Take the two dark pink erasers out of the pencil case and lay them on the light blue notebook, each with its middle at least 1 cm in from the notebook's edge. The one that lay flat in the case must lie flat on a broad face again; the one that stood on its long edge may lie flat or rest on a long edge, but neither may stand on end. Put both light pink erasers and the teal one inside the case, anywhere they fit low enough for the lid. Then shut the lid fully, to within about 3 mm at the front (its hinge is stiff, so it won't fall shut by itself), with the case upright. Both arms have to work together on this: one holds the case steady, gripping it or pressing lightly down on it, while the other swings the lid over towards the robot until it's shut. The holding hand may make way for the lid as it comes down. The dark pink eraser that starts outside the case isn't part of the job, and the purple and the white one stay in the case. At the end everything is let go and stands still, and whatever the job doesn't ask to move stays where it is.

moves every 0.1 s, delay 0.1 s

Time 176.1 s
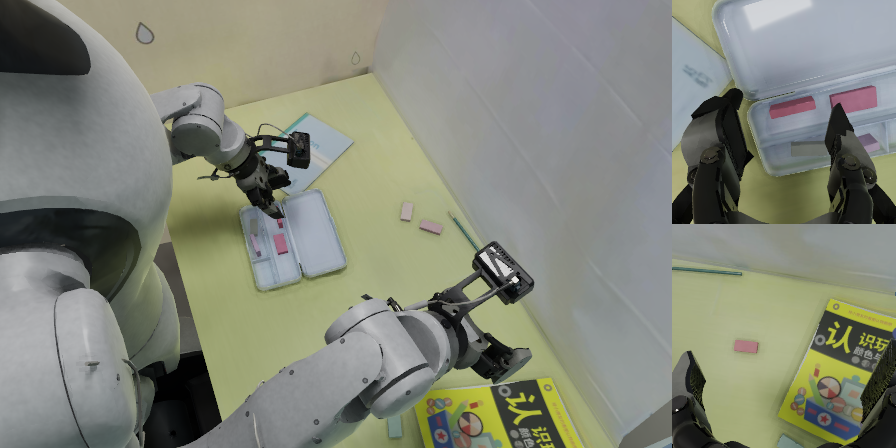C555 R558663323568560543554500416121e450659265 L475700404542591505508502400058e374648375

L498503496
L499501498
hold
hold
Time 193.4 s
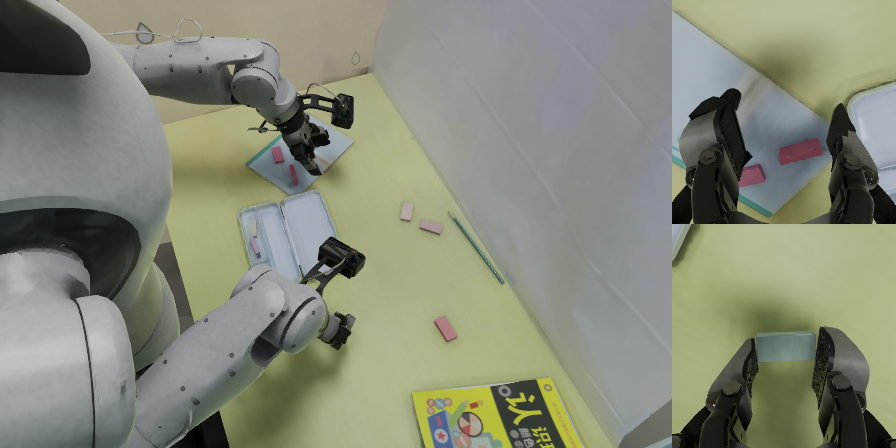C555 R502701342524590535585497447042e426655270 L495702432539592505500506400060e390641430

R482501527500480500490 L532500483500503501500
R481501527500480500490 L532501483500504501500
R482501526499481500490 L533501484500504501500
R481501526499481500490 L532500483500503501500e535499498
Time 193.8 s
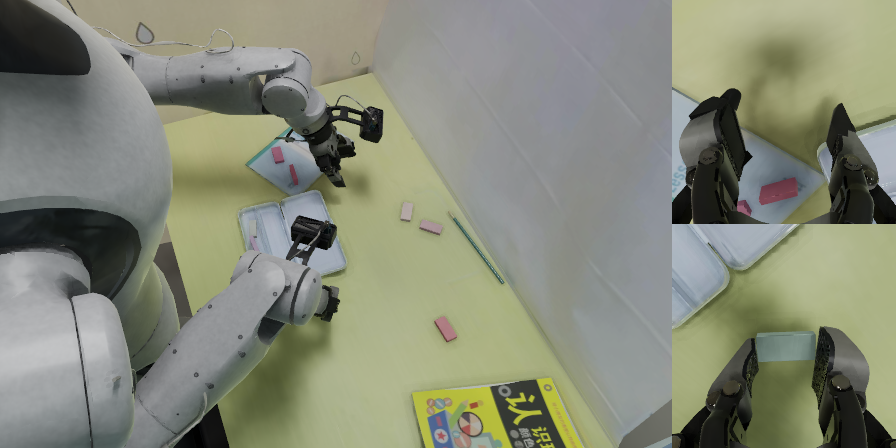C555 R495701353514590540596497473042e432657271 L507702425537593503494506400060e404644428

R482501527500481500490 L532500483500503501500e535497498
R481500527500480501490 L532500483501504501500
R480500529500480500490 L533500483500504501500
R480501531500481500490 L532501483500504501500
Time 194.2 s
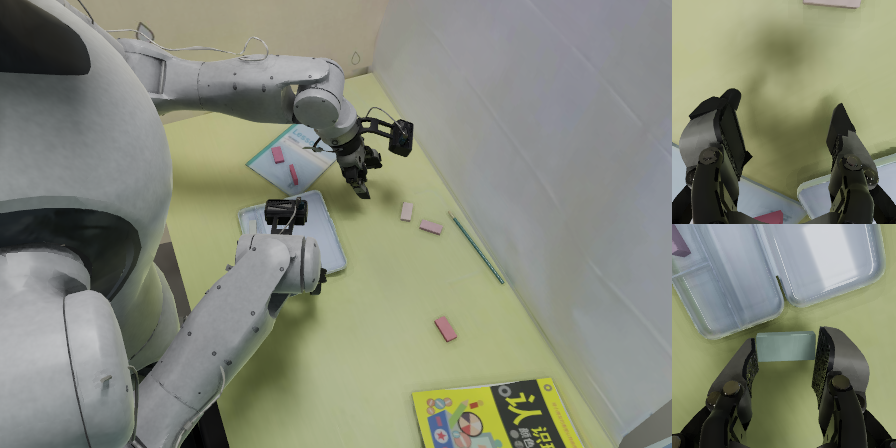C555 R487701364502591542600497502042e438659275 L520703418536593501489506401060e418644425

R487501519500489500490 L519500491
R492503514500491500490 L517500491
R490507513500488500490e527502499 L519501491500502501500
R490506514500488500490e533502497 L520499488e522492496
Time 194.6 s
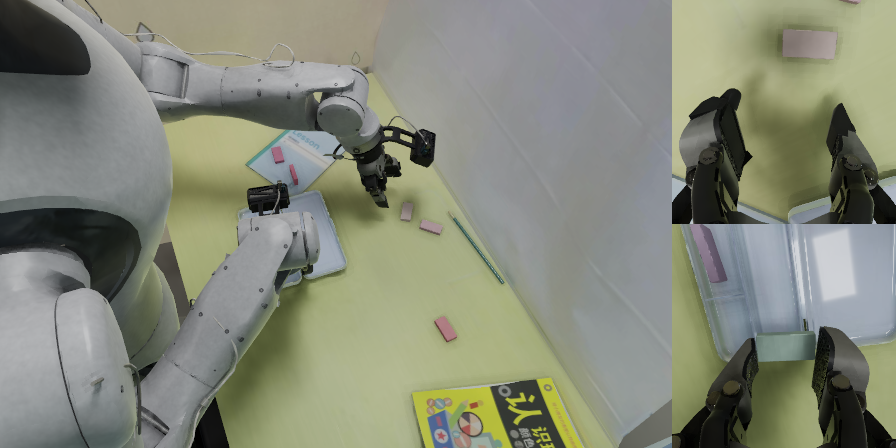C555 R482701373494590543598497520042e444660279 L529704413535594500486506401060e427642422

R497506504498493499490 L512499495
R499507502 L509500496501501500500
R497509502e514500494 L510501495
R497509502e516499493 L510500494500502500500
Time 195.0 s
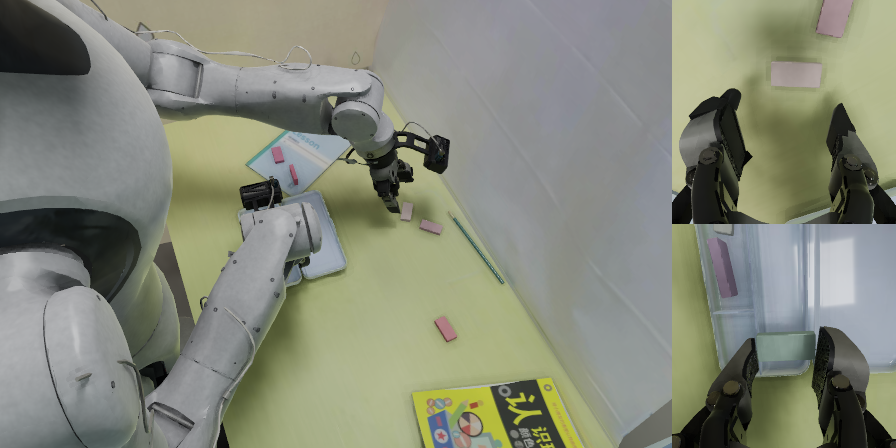C555 R480704377490590542596498528042e452660279 L535704410535594500484506401060e434640420

R499509499 L508500496
R498507500 L507499497
R498507500 L507499497
R498506501e508499496 L507500497500501501500
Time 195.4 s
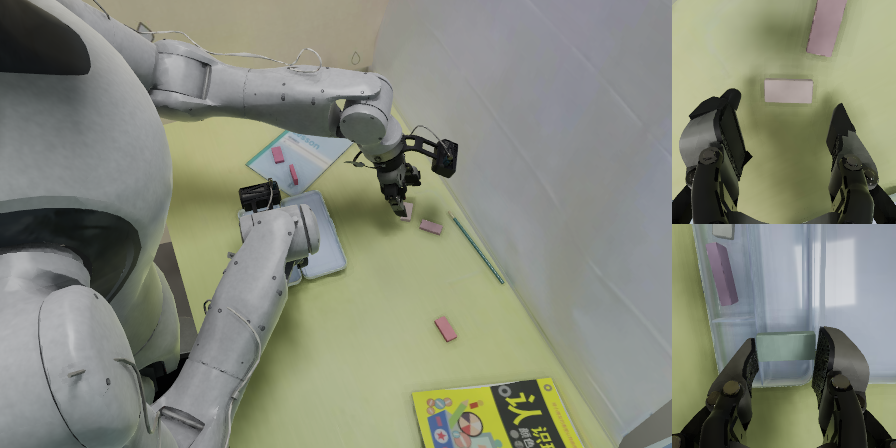C555 R479706377490591541596497528042e455660278 L537704408534594499483506402060e437639419

R498506501e509499496 L506500497
R499506499 L505499498
R499504498 L502500499
R499502498
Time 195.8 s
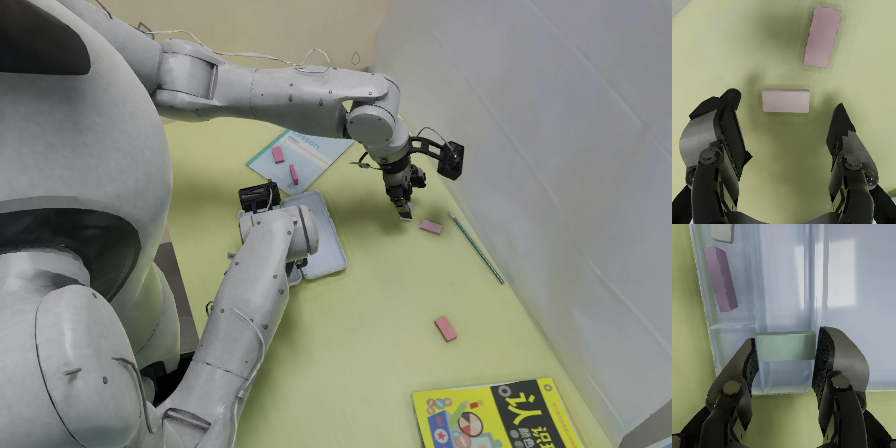C555 R479707378490591541596497529042e457660277 L539704408533594499482505402060e439638418

R499502499
R499502499
R499502499
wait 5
R500501498 L500507501
R500501496 L500515501
R500501497 L498519502
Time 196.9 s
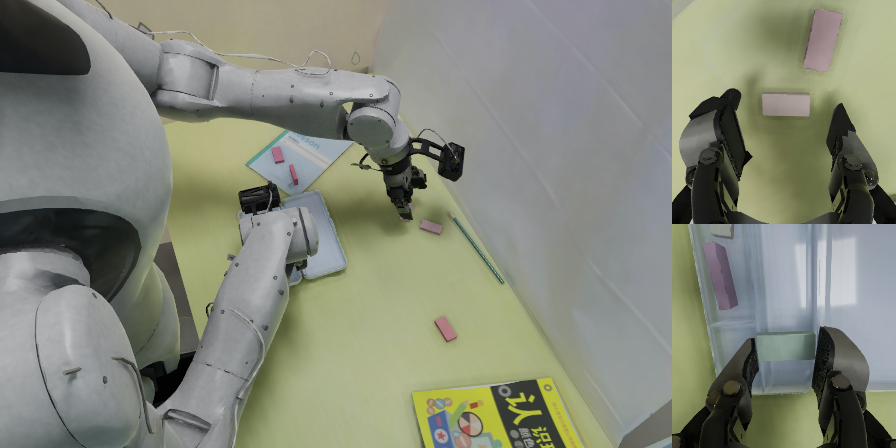C555 R479708377490591541596497529042e457660277 L540705408534594499482505402060e440638417

L498519502
R500500500501499500514e506499496 L498515501
R500500500501499500512e507499496 L498511500
R501499499500500500508 L499505499500501500468
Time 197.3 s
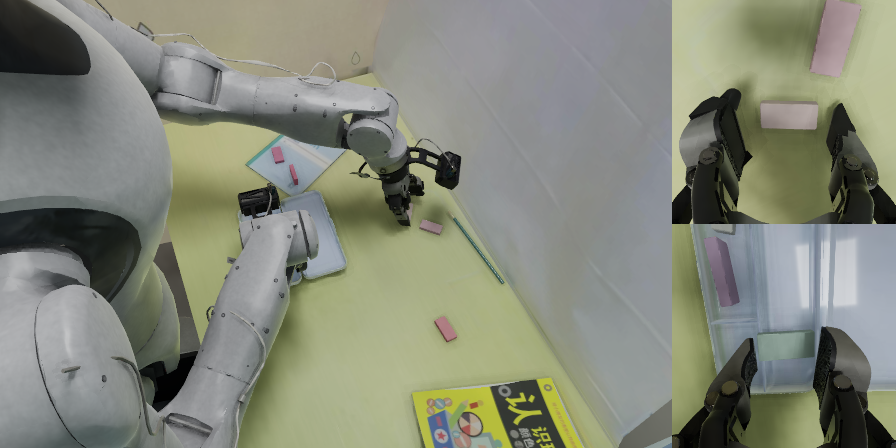C555 R479709376490591541596497529048e458659276 L540712408534594499482505402060e440638416

L499502500500501500468
L499501500500500500480
L499501500500499500486
L499501501500499500486
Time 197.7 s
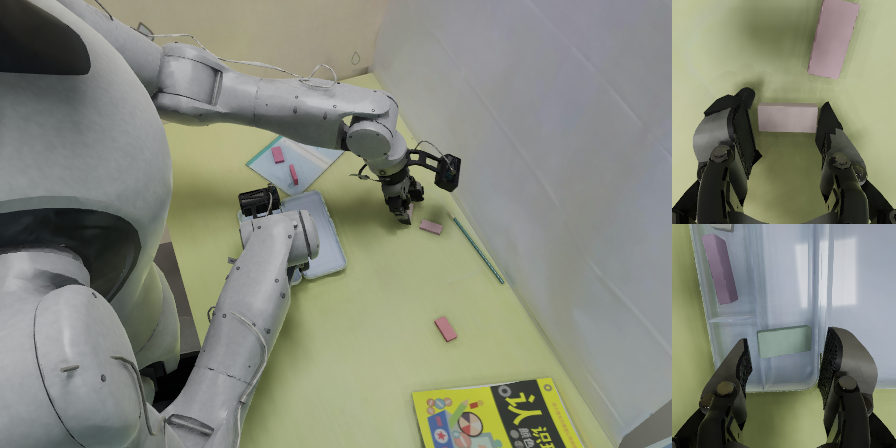C555 R479708376490591541596497529053e459659275 L540712408534594499481505402043e440638416

L499501501500500500486
R500492500
R500484500
R504481496501504500469
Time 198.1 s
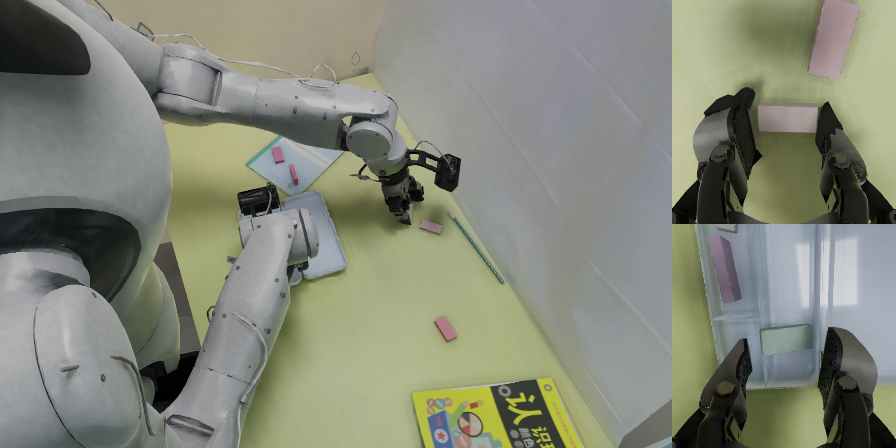C555 R479707376490591541596498529053e459659275 L540712408534594499481506402043e440639416

R507482492501508500469
R508488482501513501481e499498480 L499490500
R510491476501517501500e497497473 L499479500
R512495472500517500500 L502472499
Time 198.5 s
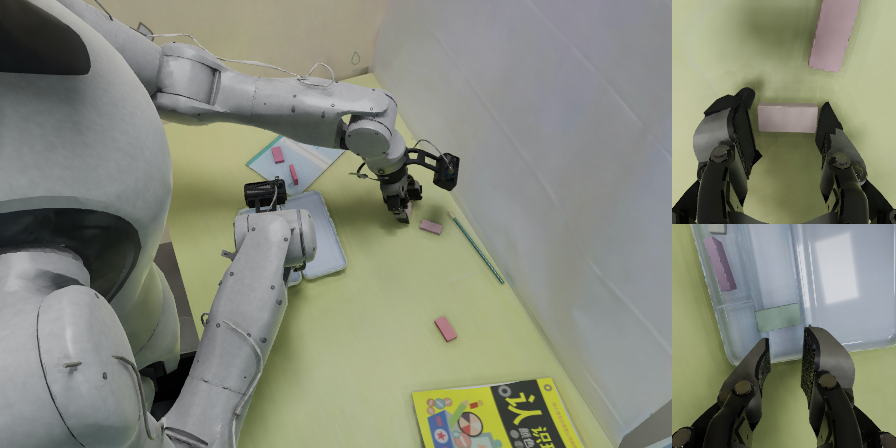C555 R483699370497590544599498511023e457659270 L539709408533594499481506402043e440639417

R511496473500517500500 L503472500
R509497475501517501500 L503483500
R508497477501517501500 L503492500
R509497477501517501500e489495481 L501497500
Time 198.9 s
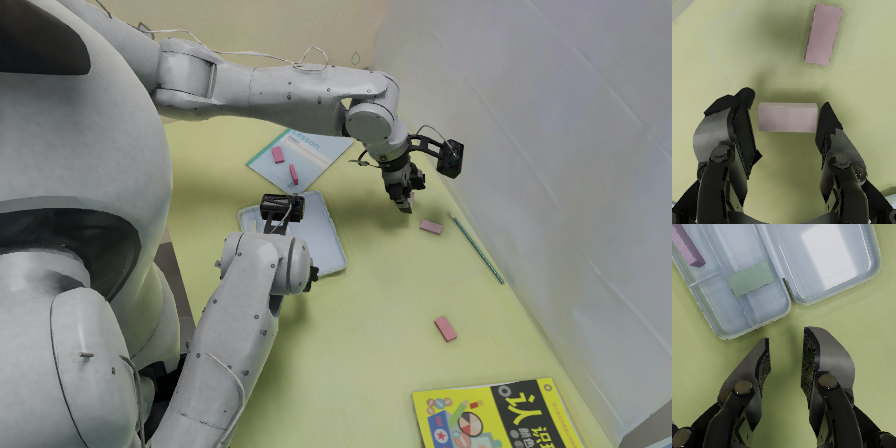C555 R487697361507589545599498489023e453658262 L539703408534594499481506402043e439638418

R509497478501517501500e490495481 L501498500
R505499485500510500500 L501498500
R503499487500509501500 L501498500
R506498486500511501500 L501498500
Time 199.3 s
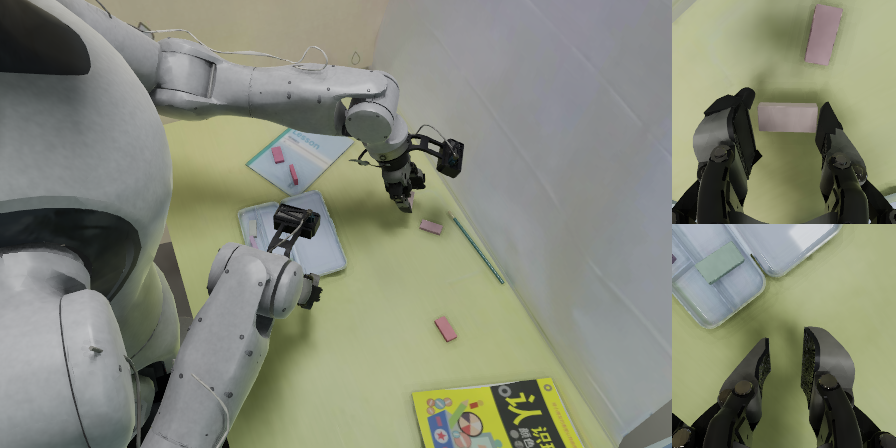C555 R490696354515589544595500469023e449656256 L539703408534594499481506402043e439638418

R506499486500510501500
R502500491500506500500
R502500492500505500500
R502499492500505501500e499498494
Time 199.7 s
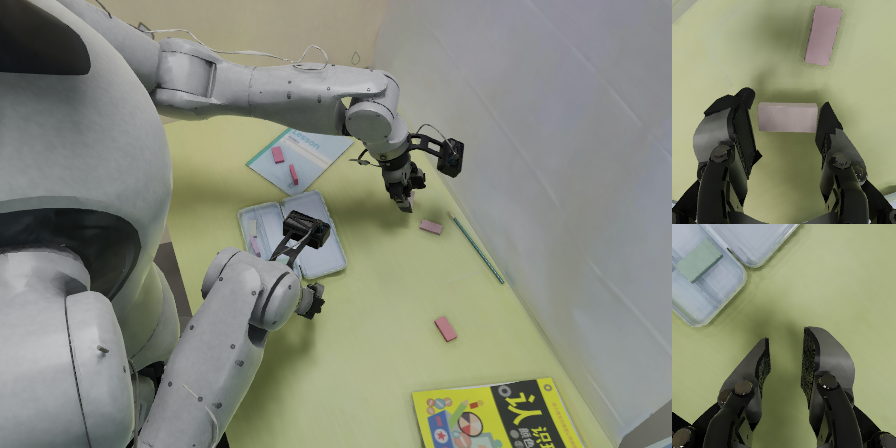C555 R492695350520588542590501457023e445655254 L539702408534594499482506402043e439638419

R504499492500506500500e500498494 Le502496505
R503500493500505500500 Le502496505
R502500493500505500500
R503500492500505500500
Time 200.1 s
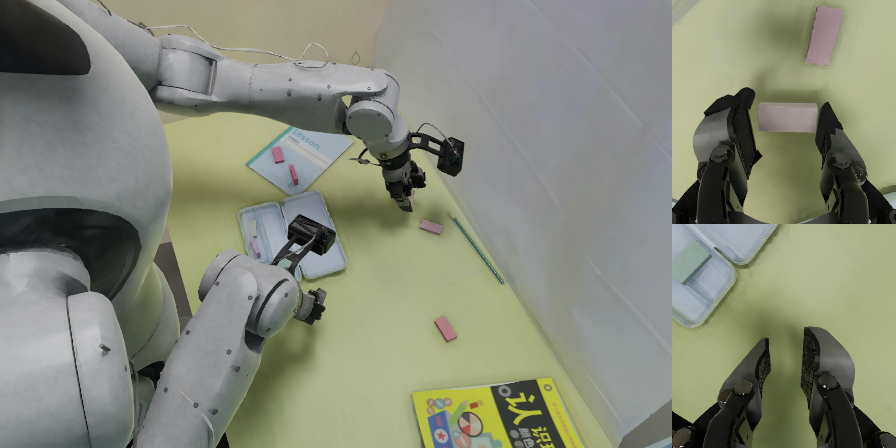C555 R493694347522588541587501451023e445655252 L539702408534594499482506402043e439637420

R502500494500504501500
R501500496
hold
hold
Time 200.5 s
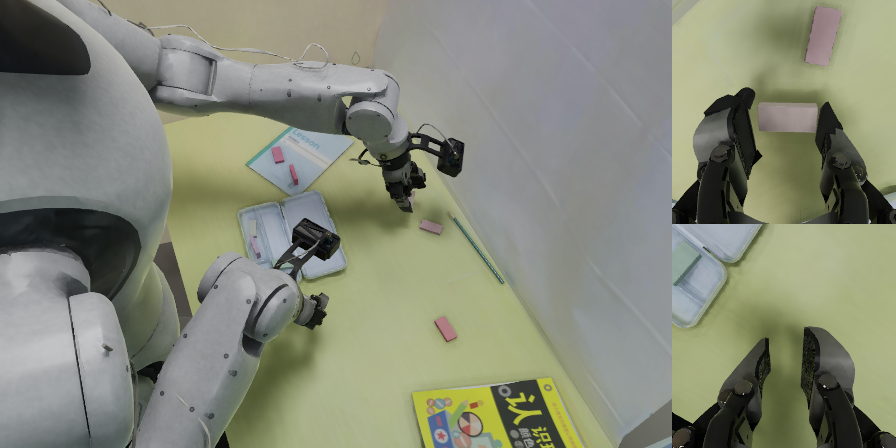C555 R494694345524588541585501447023e444654252 L539702408534594499481506402043e439637420

hold
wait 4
L487500496500497500490
L473500492500493500490
L465503490500493501490
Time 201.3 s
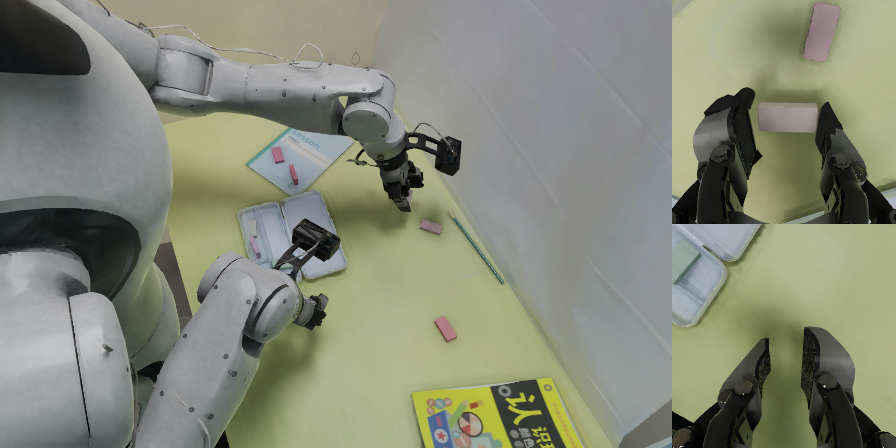C555 R494694345523588540585502447023e443654252 L536701407535594500485506401043e436639420

L465502490500493501490
L465501490500493500490
L465501490500493500490
L465502491500493501490e473504509
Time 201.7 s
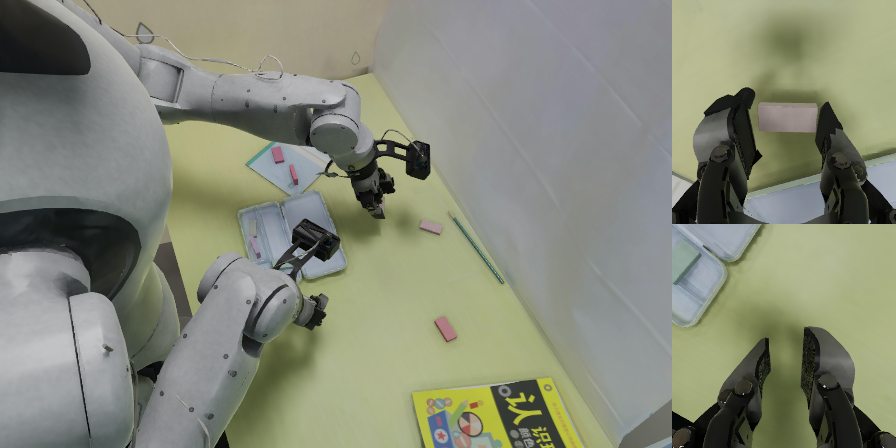C555 R494694345523588540585502447023e443654252 L523701403534594504497506400043e424644422

L465501490499493501490e475502510
L464502489500493501490
L465502489500493501490
L465502488500493501490
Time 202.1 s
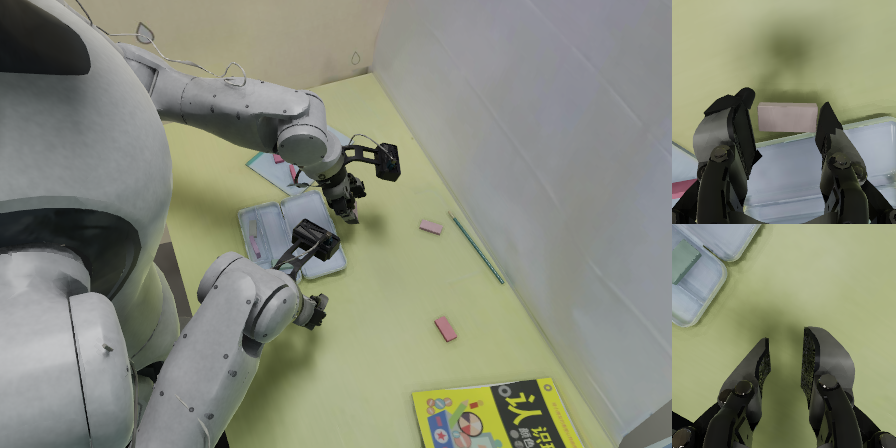C555 R494694345523588540585502447023e443654252 L509701400533594508509506401043e414645425

L465502490500493500490
L464502488500494500490e477497509
L464502489500493501490e479496508
L464501489500494501490
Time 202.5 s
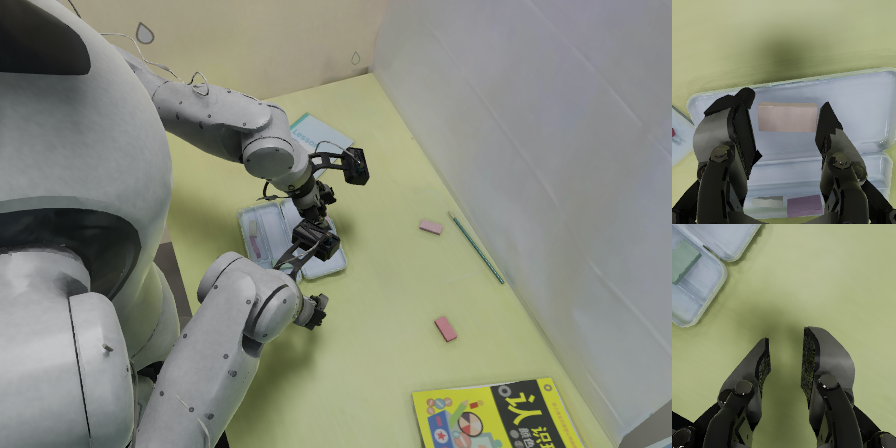C555 R494694345523588540585502447023e443654252 L494701395532594513522506403043e403646426

L465502489499494501490
L475502492499496501490
L480505494500496501490
L482506495500496501490e480506485
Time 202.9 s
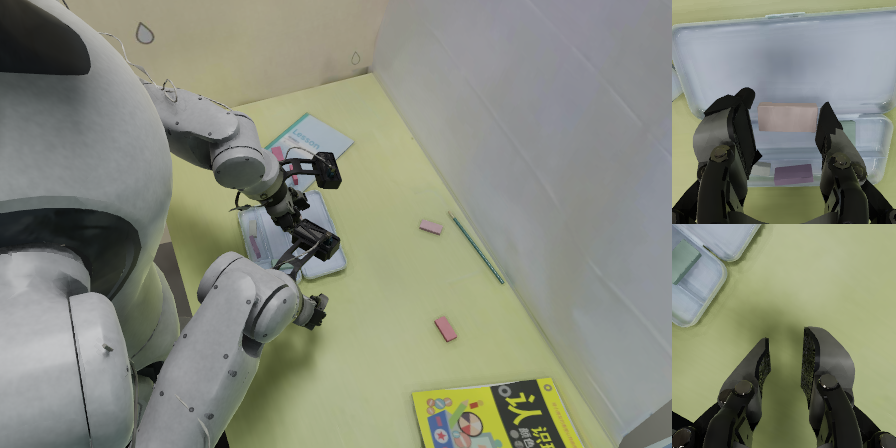C555 R494694345523588540585502447023e443654252 L484702392531594515530505405043e395646425

L482507494500497501490e478508480
L488504495499496500490
L492506497
L496507499
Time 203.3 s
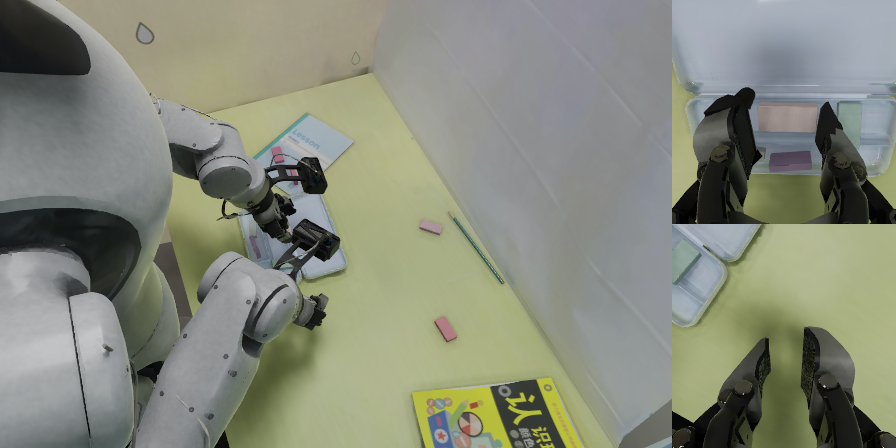C555 R494694345523588540585502447023e443654252 L479704391530594516533505406043e389647420

L496508499e488506482
L496508499e487507479
L495508498
L496508499
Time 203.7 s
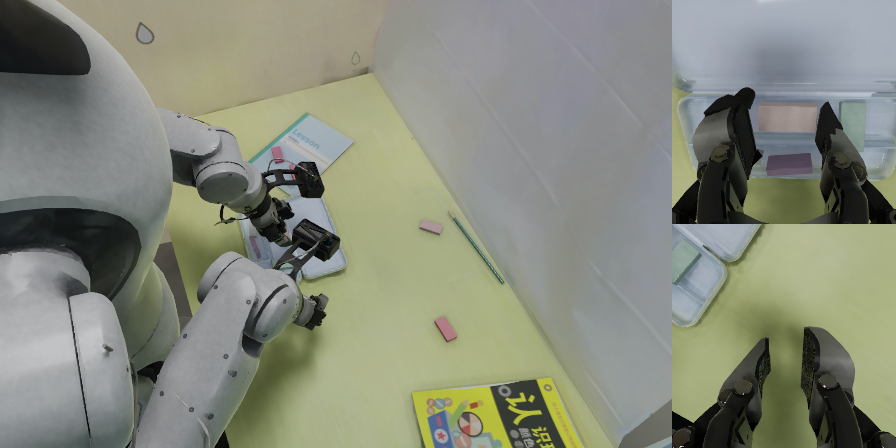C555 R494694345523588540585502447023e443654252 L478706390530594516533505406043e386648416

L497507500
L497504500e494503489
L498502500e495503489
hold
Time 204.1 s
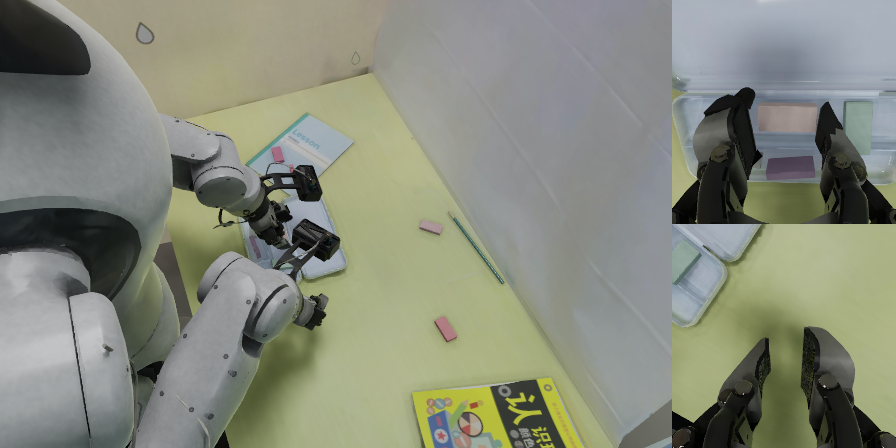C555 R494694345523588540585502447023e443654252 L477708390531594516533505406043e384649414

hold
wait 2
L499504500
L499508500500501501490
L500506500500501501514
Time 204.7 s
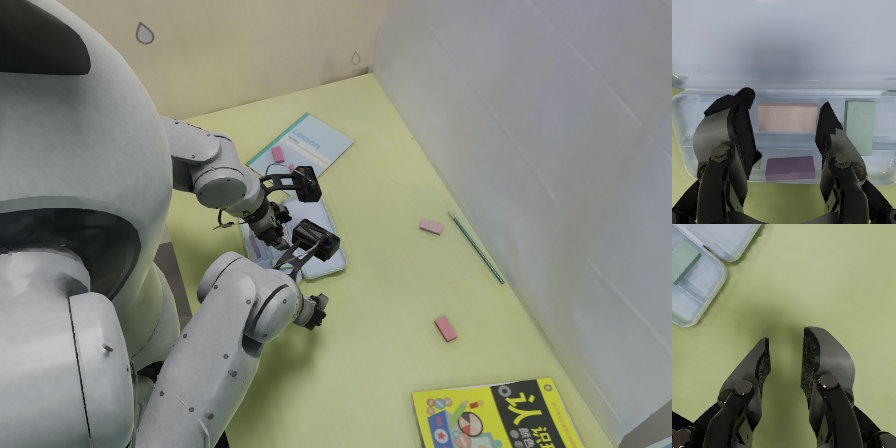C555 R494694345523588540585502447023e443654252 L477709390530594516533505406043e384649412

L501502500500500500511e499502494
L501499500500500500508e498501494
hold
hold
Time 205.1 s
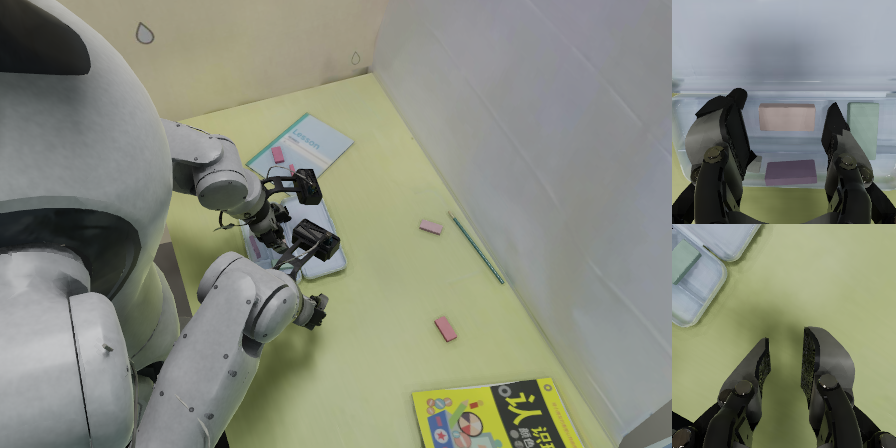C555 R494694345523588540585502447023e443654252 L477710390529594516532506406053e383650411

hold
L500492500
L500484500
L511477502500502499486
L521474503501504498486
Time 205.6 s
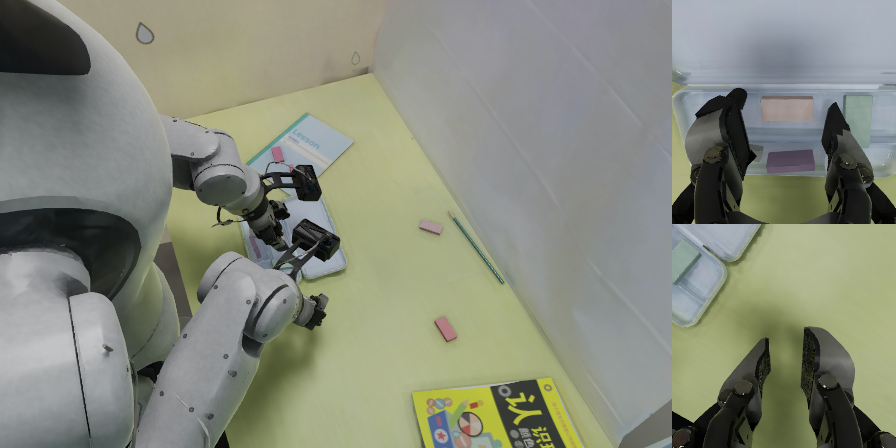C555 R494694345523588540585502447023e443654252 L477707390529595515532505405050e385650412

L532482505501506498491e524505500
L537493504500508498500e528505499
L535499505500507499500
L536499507500508498500
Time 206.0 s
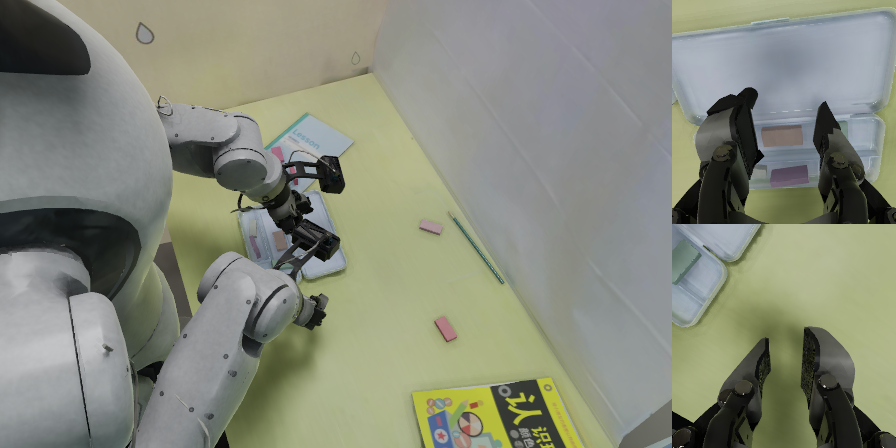C555 R494694345523588540585502447023e443654252 L490701391532594512521505402039e395651413

L538499506500508498500
L533500506500507498500
L533500505500508498500e528496509
L535501506500508499500e531494511
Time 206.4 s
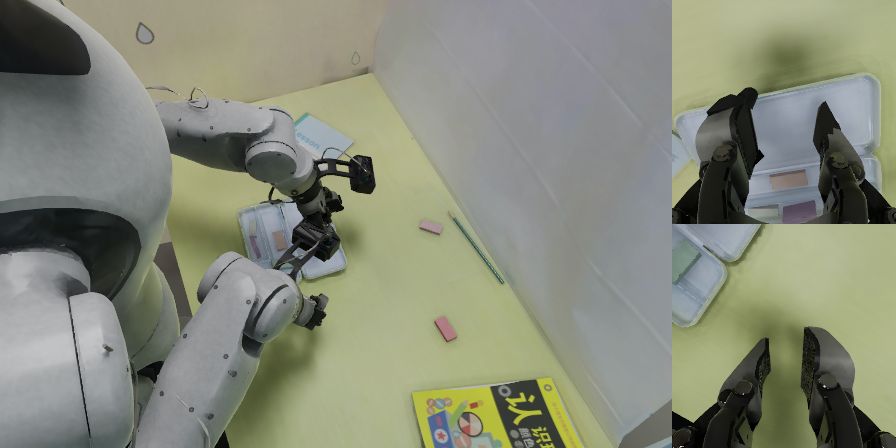C555 R494694345523588540585502447023e443654252 L502702392535593507510504401039e404651414

L532500507501508499500
L533500505501508499500
L535501503500509499500
L532500503500508498500
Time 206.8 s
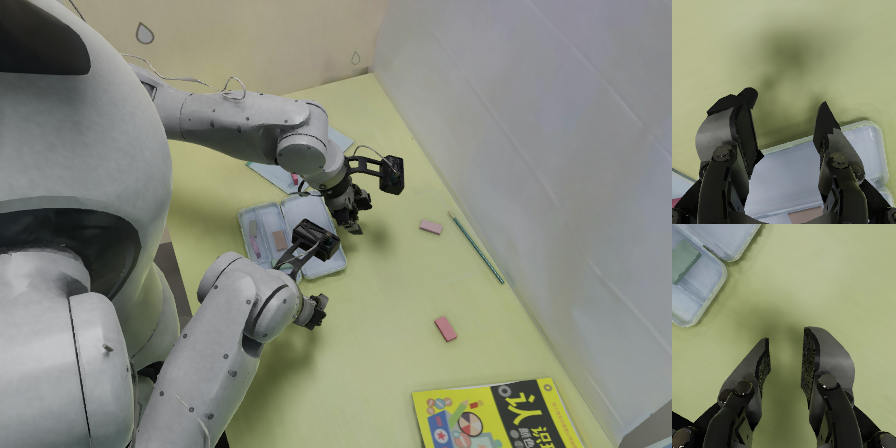C555 R494694345523588540585502447023e443654252 L515702394537593503497504400039e416649417

L532500505500507498500
L535501504500508499500e531488504
L532500504501508499500e530487504
L532500505501508499500
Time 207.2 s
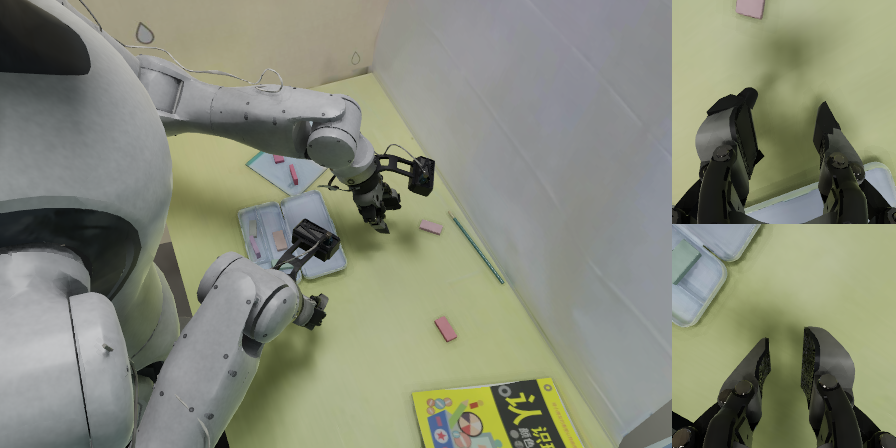C555 R494694345523588540585502447023e443654252 L529703396539592498486504401039e427645417

L533501504500508499500
L531500504500507499500
L518499502500504499500
L514499501500504500500
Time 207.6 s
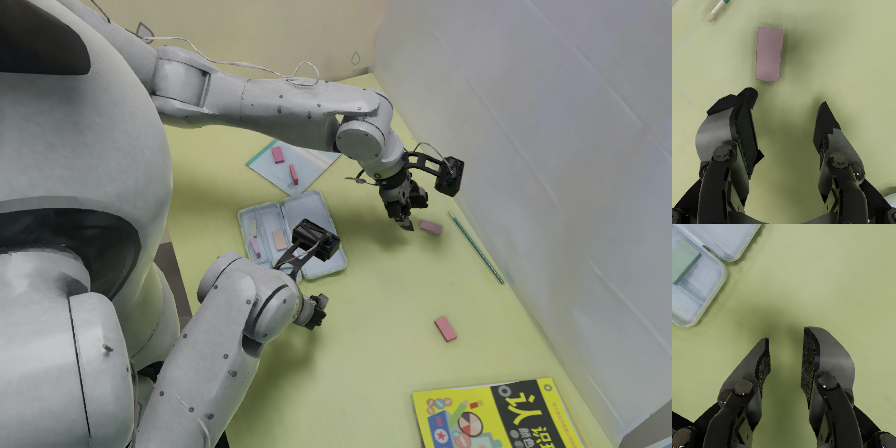C555 R494694345523588540585502447023e443654252 L540703398540591494475505403039e437640416

L515501501500505500500
L516499502500503499500
L512500501500503499500
L510500500
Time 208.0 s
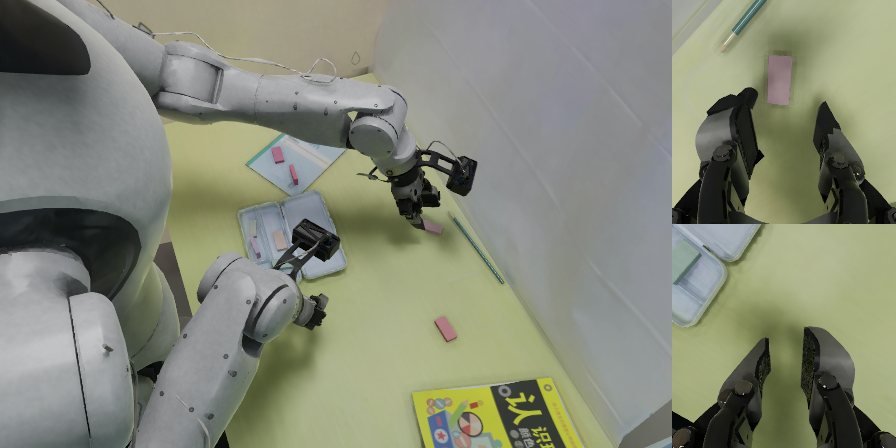C555 R494694345523588540585502447023e443654252 L546703398541591492469505405039e443637415

L508500500500502500500
L508500500
L508500500500502500500
L507500500501503500500
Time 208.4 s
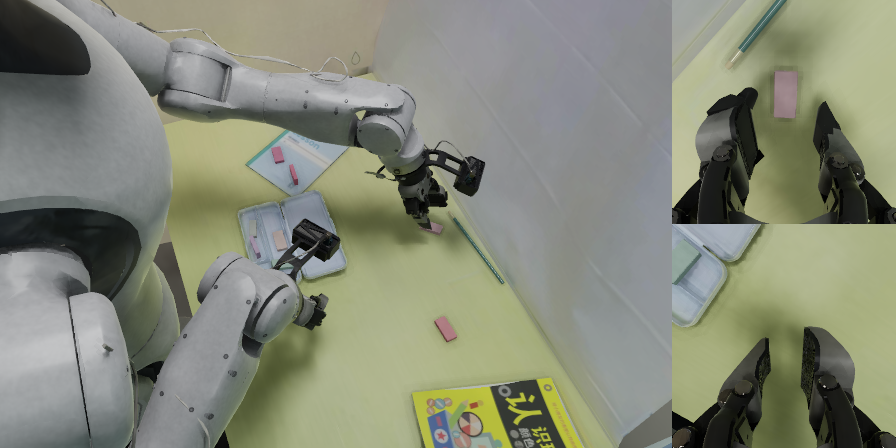C555 R494694345523588540585502447023e443654252 L549704399540591491467505406039e446635414

L506499500
L503499500
L502500499
hold
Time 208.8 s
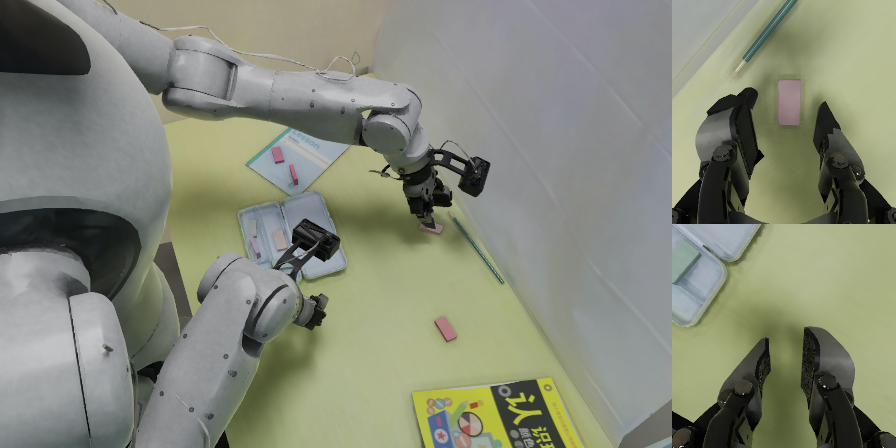C555 R494694345523588540585502447023e443654252 L551704399540591491466505406039e448634414

hold
hold
hold
L500507500
L500514500
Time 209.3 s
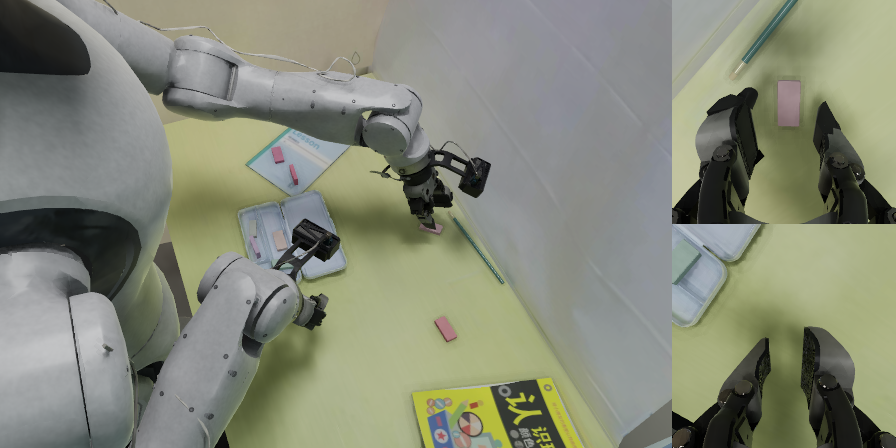C555 R494694345523588540585502447023e443654252 L551704399540591491466506406039e448633413

L498518500
L499518500
L499514500
L499509500
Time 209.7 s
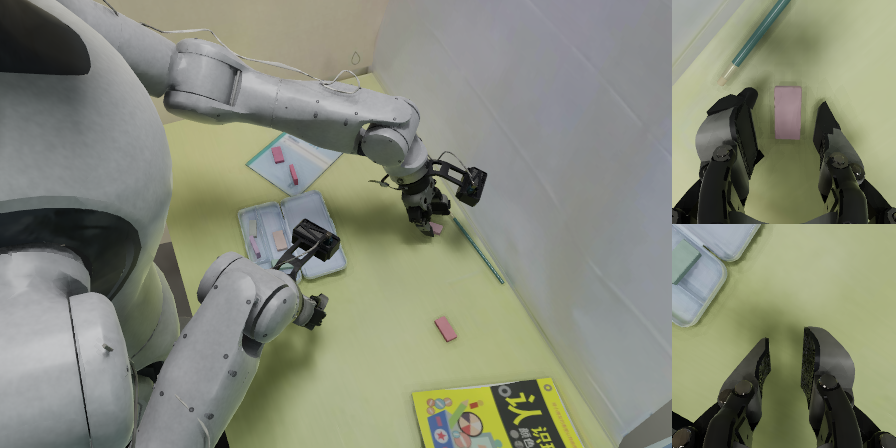C555 R494694345523588540585502447023e443654252 L551711399540591491466506406039e449633411

L500504500500500500469
L500501500500500500469
L500500500500500500481
L500500500500500500488
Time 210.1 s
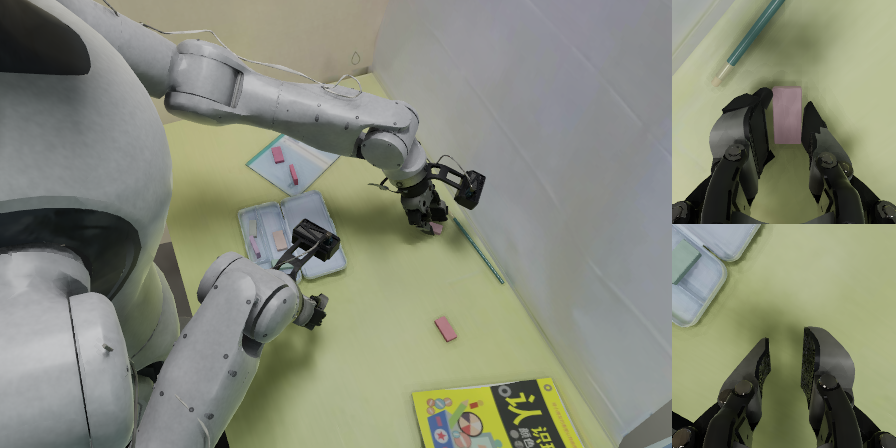C555 R494694345523588540585502447023e443654252 L551712399540591491466506406020e450633411

L500500500500500500488
L500500500500500500488
L500490500
L500479500
L501474501
